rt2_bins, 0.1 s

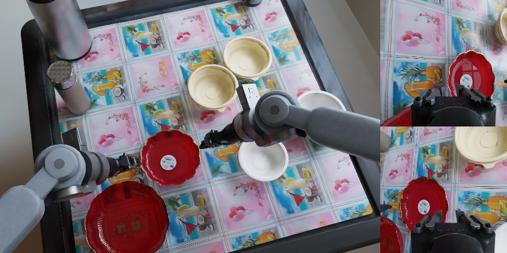R 426 -104 64, 18 43 -88, 6 -90 -42, 29. L 420 94 64, 21 -41 -88, 0 -91 42, 29. Camera 98 24 1038, 37 -9 -92, -25 -97 0

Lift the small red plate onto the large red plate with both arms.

0 128 128 127 128 128 128 185 128 128 127 128 128 128 185
